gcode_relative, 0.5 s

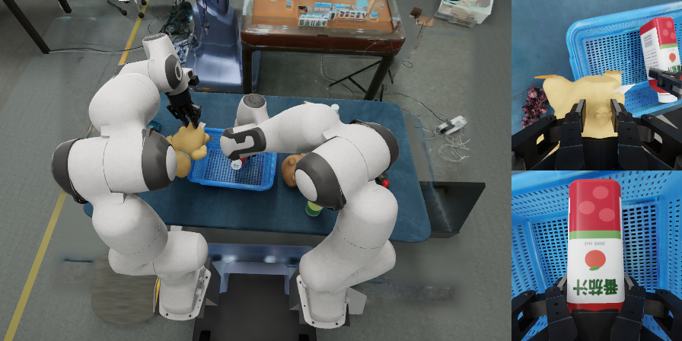R 448 77 131, 2 18 -98, -19 -96 -18, 54. L 496 258 257, -20 -17 -97, -23 -95 21, 28. Camera -171 -18 1136, 48 2 -88, 5 -100 0

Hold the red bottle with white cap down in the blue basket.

T1 G91 G1 X-10.6 Y-17.1 Z-15.8 A-5.9 B-9.0 C5.3 S14.3
T2 G91 G1 X-120.7 Y35.6 Z-7.0 A-3.0 B2.4 C-35.5 S0.3
